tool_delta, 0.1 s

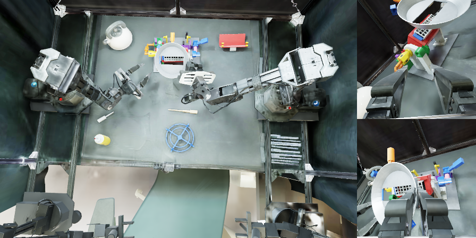R 43 854 397, -35 45 82, 89 44 14, 1. L -140 929 395, 71 10 70, 60 44 -67, 39. Camera 1016, 0 98 18, 100 0 0

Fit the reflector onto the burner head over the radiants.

R499503511499501499499 L500500500500500500501
